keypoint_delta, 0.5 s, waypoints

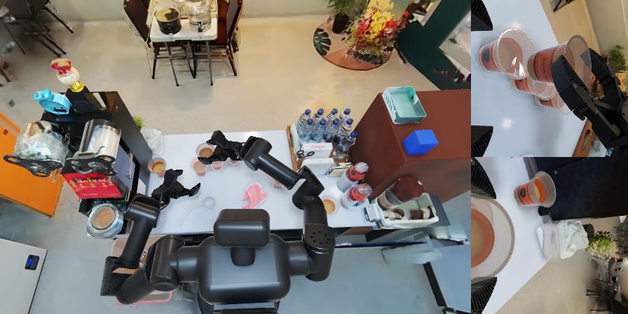R -164 1137 648, -78 54 32, 38 0 92, 91. L -213 1177 520, 51 54 67, 79 0 -61, 105. Camera 1328, 0 88 47, 100 0 0

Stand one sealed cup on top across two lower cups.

R500509499494501487505502513
